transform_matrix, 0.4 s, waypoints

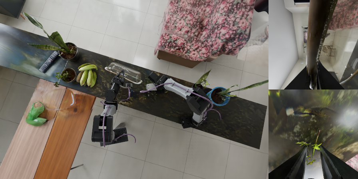R 280 -98 20, -4 -3 -100, 99 -13 -4, 32. L 411 148 216, 82 -57 5, 3 -4 -100, 7. Camera 145 124 1134, 15 -3 -99, -19 -98 0
right matrix: 0.125 0.991 -0.039 0.280 0.992 -0.126 -0.029 -0.098 -0.033 -0.035 -0.999 0.020; gripper: 0.032
left matrix: -0.567 0.029 0.823 0.411 -0.824 -0.039 -0.565 0.148 0.015 -0.999 0.046 0.216; gripper: 0.007

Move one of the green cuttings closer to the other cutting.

right matrix: 0.095 0.995 -0.012 0.282 0.995 -0.096 -0.006 -0.092 -0.008 -0.011 -1.000 0.017; gripper: 0.031
left matrix: -0.562 0.043 0.826 0.410 -0.827 -0.041 -0.561 0.148 0.010 -0.998 0.059 0.219; gripper: 0.000
